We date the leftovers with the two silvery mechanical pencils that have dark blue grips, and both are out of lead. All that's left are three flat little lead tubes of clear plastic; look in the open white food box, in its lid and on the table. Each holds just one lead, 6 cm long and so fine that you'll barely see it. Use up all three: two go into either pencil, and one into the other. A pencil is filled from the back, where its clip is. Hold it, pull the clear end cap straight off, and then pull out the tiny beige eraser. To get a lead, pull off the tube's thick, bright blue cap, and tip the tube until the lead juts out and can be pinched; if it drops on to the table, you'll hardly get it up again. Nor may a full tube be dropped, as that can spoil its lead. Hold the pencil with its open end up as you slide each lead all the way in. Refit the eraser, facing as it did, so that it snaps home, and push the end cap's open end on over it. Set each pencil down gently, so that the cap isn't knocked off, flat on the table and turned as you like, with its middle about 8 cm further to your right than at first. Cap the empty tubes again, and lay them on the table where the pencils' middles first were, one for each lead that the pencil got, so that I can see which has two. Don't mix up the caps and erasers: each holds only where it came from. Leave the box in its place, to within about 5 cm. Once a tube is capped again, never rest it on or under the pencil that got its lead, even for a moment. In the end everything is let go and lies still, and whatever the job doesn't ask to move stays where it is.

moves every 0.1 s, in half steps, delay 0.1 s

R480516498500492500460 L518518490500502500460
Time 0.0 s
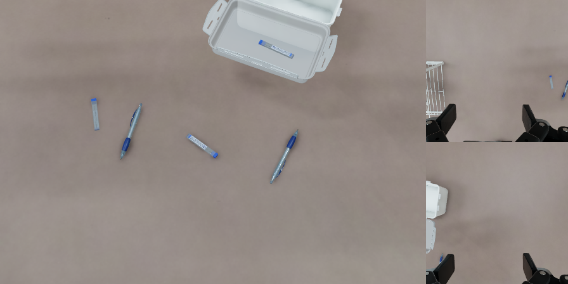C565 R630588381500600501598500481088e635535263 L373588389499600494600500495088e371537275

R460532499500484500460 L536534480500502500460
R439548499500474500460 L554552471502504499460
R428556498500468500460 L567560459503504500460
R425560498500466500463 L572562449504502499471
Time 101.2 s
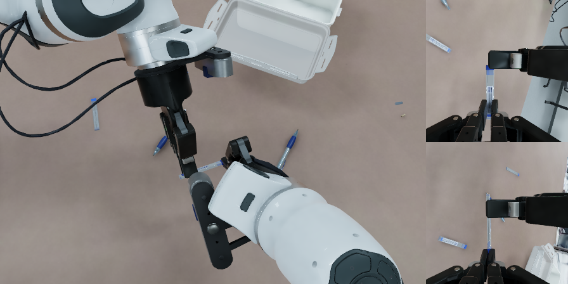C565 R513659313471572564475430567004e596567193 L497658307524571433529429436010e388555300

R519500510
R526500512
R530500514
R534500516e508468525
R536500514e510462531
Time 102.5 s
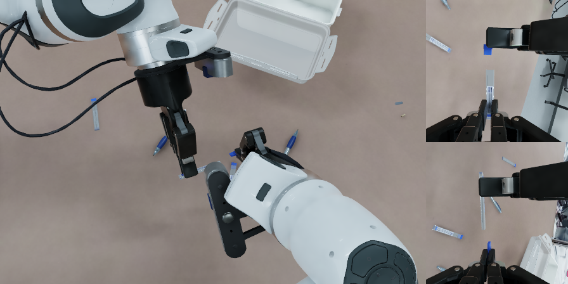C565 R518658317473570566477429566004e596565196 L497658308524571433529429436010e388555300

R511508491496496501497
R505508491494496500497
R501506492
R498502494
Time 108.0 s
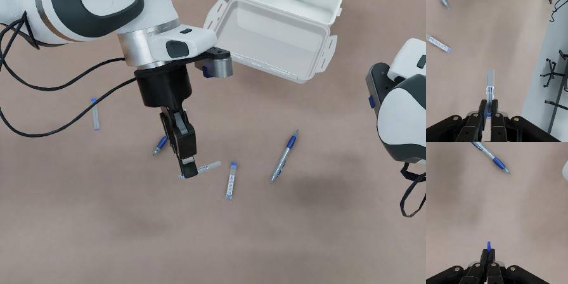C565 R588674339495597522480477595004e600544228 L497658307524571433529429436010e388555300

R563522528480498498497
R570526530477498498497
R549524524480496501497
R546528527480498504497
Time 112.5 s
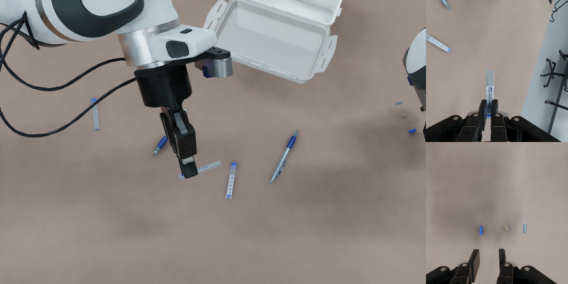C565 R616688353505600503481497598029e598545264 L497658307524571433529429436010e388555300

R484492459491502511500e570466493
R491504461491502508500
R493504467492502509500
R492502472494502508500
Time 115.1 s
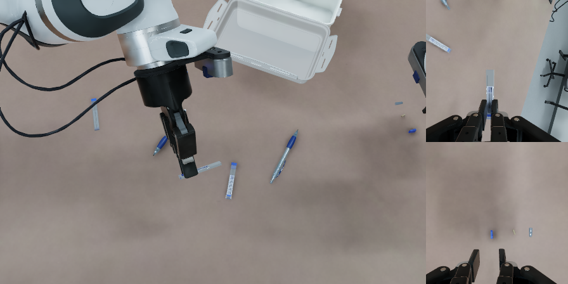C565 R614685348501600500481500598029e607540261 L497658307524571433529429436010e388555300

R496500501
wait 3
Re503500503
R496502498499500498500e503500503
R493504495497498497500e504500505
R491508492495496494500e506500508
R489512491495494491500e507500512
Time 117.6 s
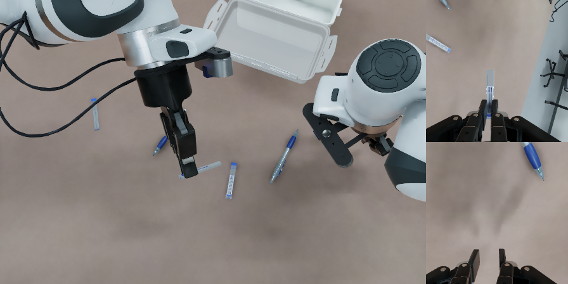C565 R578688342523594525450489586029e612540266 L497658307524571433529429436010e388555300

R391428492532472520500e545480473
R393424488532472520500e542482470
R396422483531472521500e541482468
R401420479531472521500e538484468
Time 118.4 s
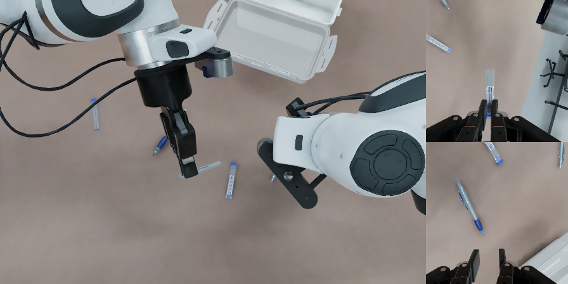C565 R547673336495583555434455561029e617537260 L497658307524571433529429436010e388555300

R432436466521476519500e524490464
R439440465518476519500e522490464
R450444472516480516500e520492465
R464450478513482512500e519492466
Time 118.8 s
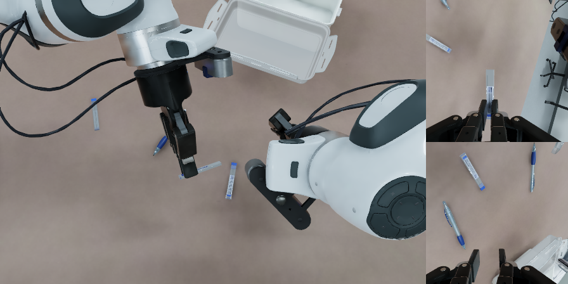C565 R536667330481576562432444548029e619536257 L497658307524571433529429436010e388555300

R474454485512484511500e517492467
R482460491509488508500e515494472
R491466495508492506500e515494474
R496470498505494503500e512494477
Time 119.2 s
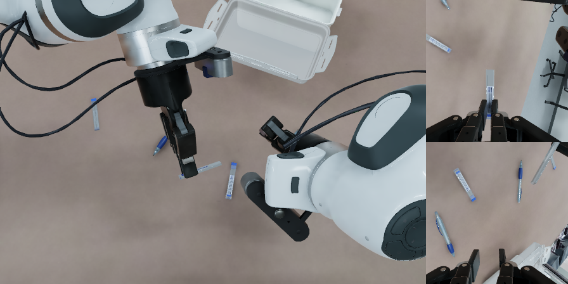C565 R531664327474573563432439542029e619535255 L497658307524571433529429436010e388555300

R498474501505494503500
R501474502505496503500
R503474503505496503500
R501474502
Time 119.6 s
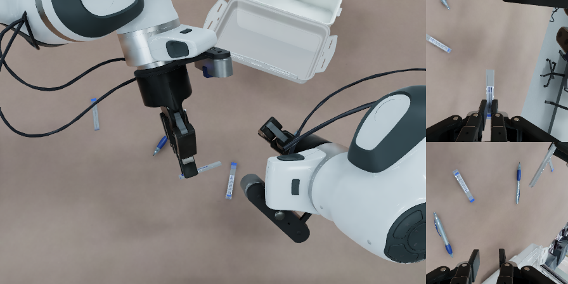C565 R531664327473572563432439540029e620535255 L497658307524571433529429436010e388555300

R501478502
R503484500
R506492498
R507500496
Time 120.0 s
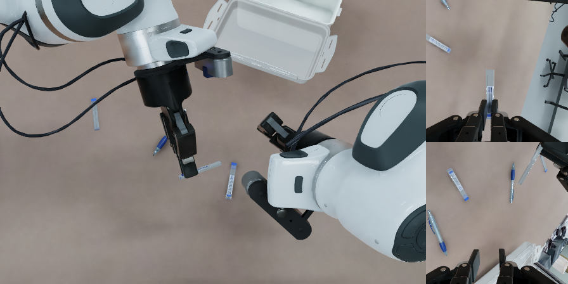C565 R530660327470571564432437538029e621535253 L497658307524571433529429436010e388555300

R509506495
R507506496
R504504499
hold
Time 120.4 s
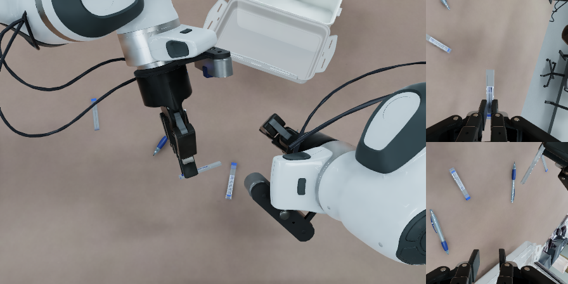C565 R531661327471571564432437538029e621535252 L497658307524571433529429436010e388555300

hold
R479498494
R460498487
R437496477
R423496476
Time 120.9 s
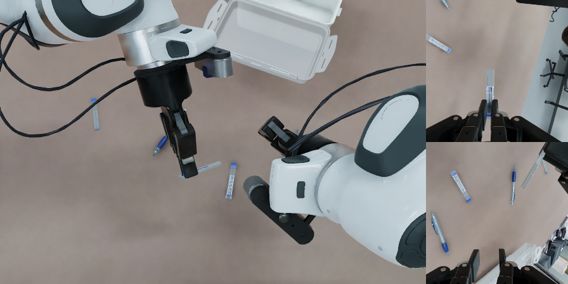C565 R529660325470570564432437537029e621535252 L497658307524571433529429436010e388555300

R420500476
R437510485
R445520491495502494500
R451526494494502492500
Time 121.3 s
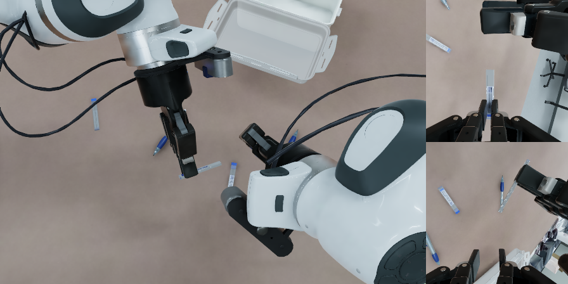C565 R521657321468568566434434536029e620535251 L497658307524571433529429436010e388555300

R452526496494502492500
R451526494494502492500
R455526493495502494500
R459526495495502494500
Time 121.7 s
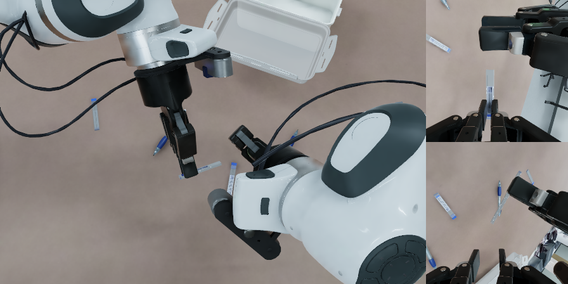C565 R517657320468569566434435536029e618535252 L497658307524571433529429436010e388555300

R462526495495502494500
R462526495495502494500
R464526494494502492500
R468526496494502492500
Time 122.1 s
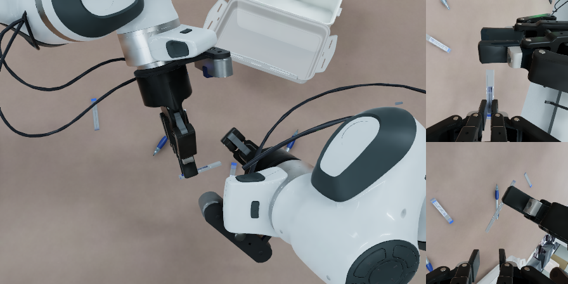C565 R515657319468568566434434536029e617536254 L497658307524571433529429436010e388555300

R473526499494502492500
R477526501495502494500
R480528501495502494500
R482526500495502494500
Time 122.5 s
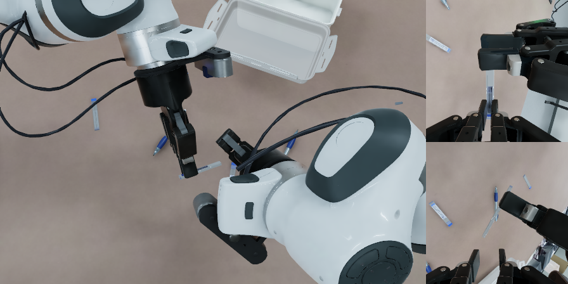C565 R513657319468569565434435537029e616536254 L497658307524571433529429436010e388555300

R482526500495502494500
R483526501495502494500
R487524500495500494500
R493518501
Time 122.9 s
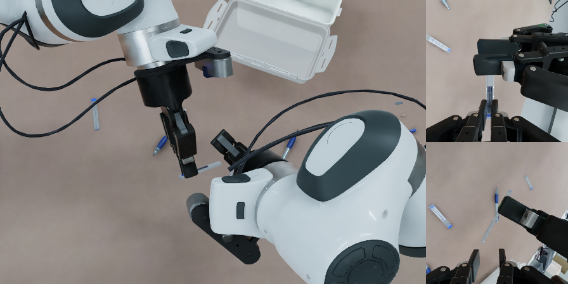C565 R511658319470570565433436538029e615537256 L497658307524571433529429436010e388555300

R500510503
R504500502
R506494500
R504490499
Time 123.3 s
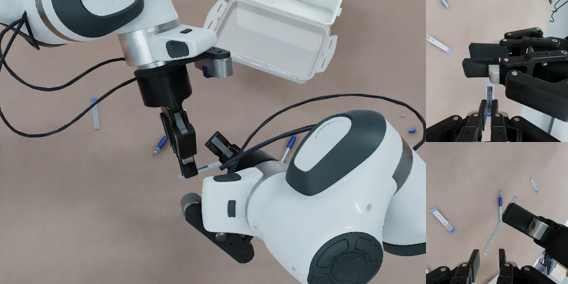C565 R510661319471572563432438539029e613538259 L497658307524571433529429436010e388555300

R503490497
R504490499
R504490499
R506490500
R506490500
R504492499
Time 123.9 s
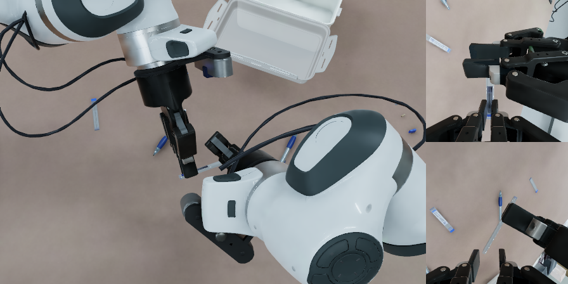C565 R510661319471572564432438539029e613538259 L497658307524571433529429436010e388555300

R506496498
R507500496
R507504496
R507504496
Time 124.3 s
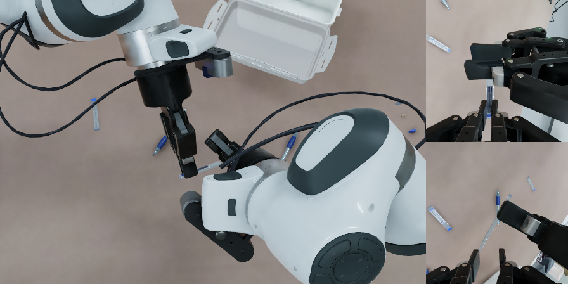C565 R510659319471571564432437538029e613538258 L497658307524571433529429436010e388555300

R505504496
R503502497
hold
hold
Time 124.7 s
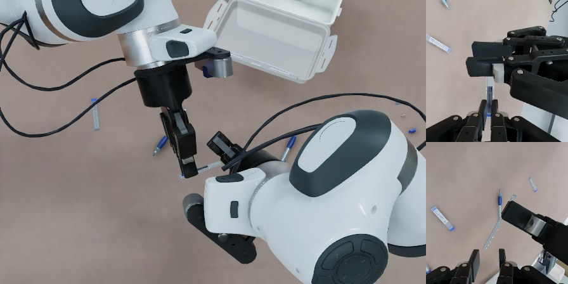C565 R511660319471571564432438538029e613537258 L497658307524571433529429436010e388555300

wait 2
L500496500498500507500
L500492500495500512500
L500488500494500518500
L503484503492500522500
L506484508492500525500
L506486510493502526500
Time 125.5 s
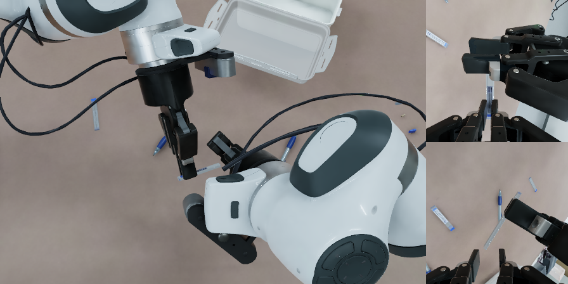C565 R511660319471571564432438538029e613537258 L497656306521569431534429438010e389555300

L506492513493502526500
L506496513491502526500
L507498515491502526500
L509502516488502526500
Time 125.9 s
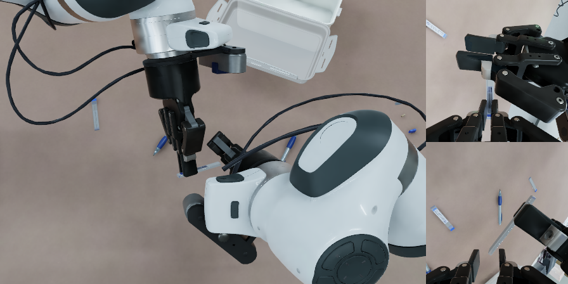C565 R511660319471571564432438538029e613537258 L497652306513569429541431440010e393556299

L511504517488502526500
L513506518488502526500
L513508518489502527500
L513508518491500526500
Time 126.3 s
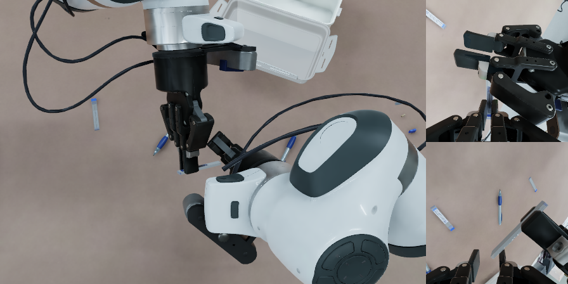C565 R511660319471571564432438538029e613537258 L497650306506567426548433443010e396559301

L513512518493500519500
L514516517496500514500
R497498503 L513518515498500510500
R497496503 L510520512498500510500
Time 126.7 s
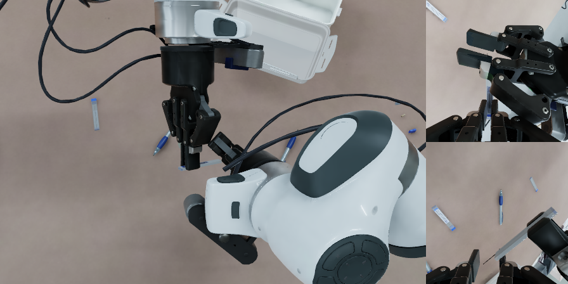C565 R511660319471572564432438539029e613537258 L498649307502565424552434446010e399562303

R497496503 L509520511499500508500
R497496503 L506520510499502508500
R497496503 L508520509
R497496503 L508516506
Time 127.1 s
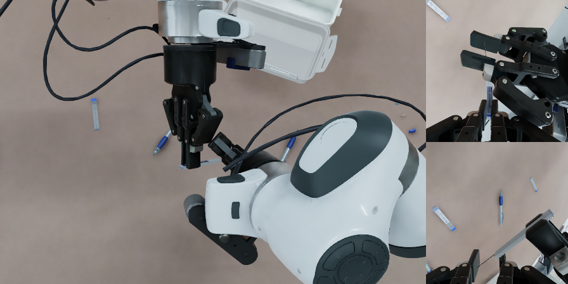C565 R511660319471572564432438539029e613537258 L498649307500565424554436445010e400564304

R497496503 L508510504
R495496504 L507504499
R495494504 L504500499
R494494505
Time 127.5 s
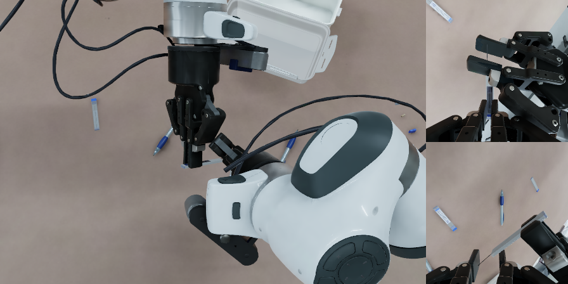C565 R512661318471572563432438539029e613537258 L499651308499564423555436446010e402567306

R494494505 L503500497
R493494504 L503500497
R493494504 L502504496504498492500
R493494504 L500508494507498484500
R497494505 L498514494509498477500
R500494506 L494516490511500473500
R502494506 L489512483512500471500
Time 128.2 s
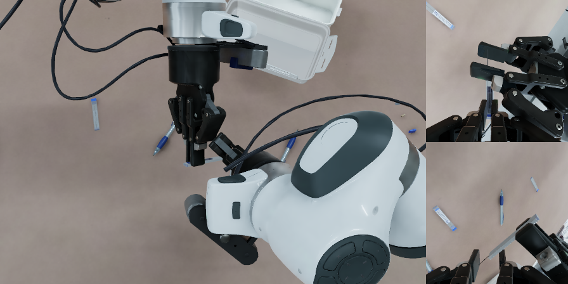C565 R512661319471572563432438539029e614537258 L500653310502566425552435445010e401566306

R506496508 L485510479512500471500
R508496509 L482508476512498471500
R512498511 L481510474511498473500
R515498511 L477510472511498473500
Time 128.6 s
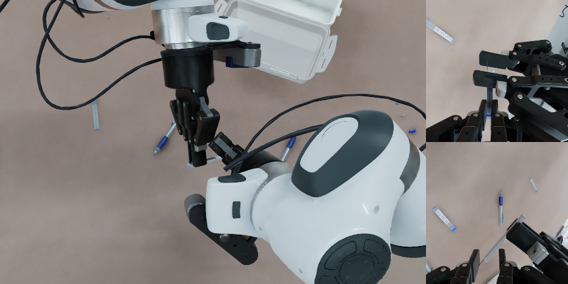C565 R511660318471572563432438539029e614537257 L500655311510569428543432441010e396563305

R517500511 L475512474511500473500
R520500512 L475512474511500473500
R523502512 L475514474511500473500
R524506506501504502500 L474508475507500481500
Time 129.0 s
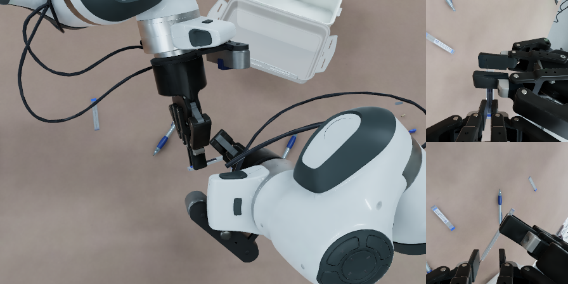C565 R512660319471572563433438539029e614537257 L501658310520571432534430437010e392559303

R524510498500508506500 L472502476505500488500
R523512493496514511500 L472498479503500495500
R524514491494518515500 L473496483
R525512489494520515500 L474496485
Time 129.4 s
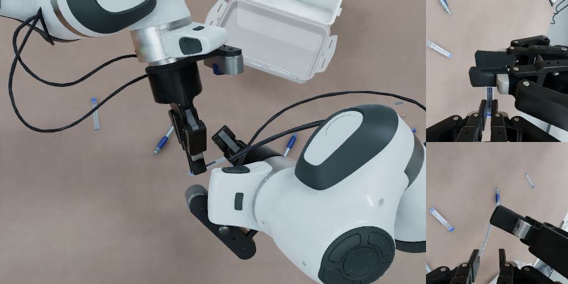C565 R512659320471572563438435544029e614537257 L501659309523570433530429436010e390557302

R525512487494520518500 L474496488
R526514484494520518500 L475496489
R527516482493520516500 L477498491
R527518480493520516500 L481500493
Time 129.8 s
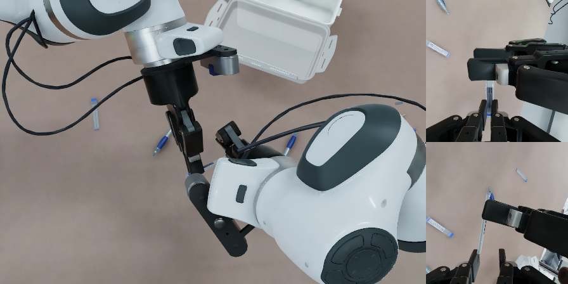C565 R512658320470571564451431553029e615537256 L499658308525570433529429436010e389556301

R526520478493520516500 L489502493
R526520475491520518500 L497504497
R526520475491520518500 L504502499
R522520474492518515500 L507502502
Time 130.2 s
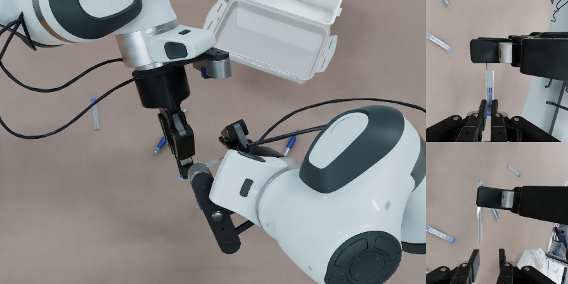C565 R513658319470571564465429562029e615537256 L497658307524572434530430435010e388553298

R519520473493516514500 L507500502
R511520473495510507487 L507500502
R508520472498504501487 L507500502
R508520475499502498488 L507500502
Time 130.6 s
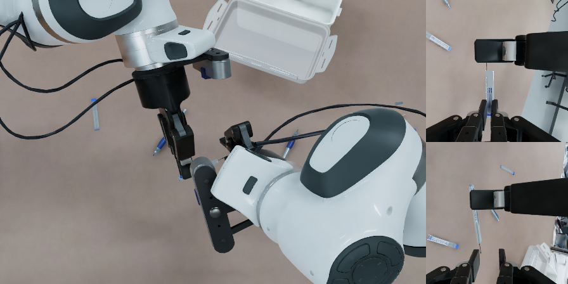C565 R512658318470571564476429566023e616536255 L497658307524572434530430435010e388553298

R509520479 L507500502
R513520484 L507500502
R512520487 L507500502
R512520487 L507500502
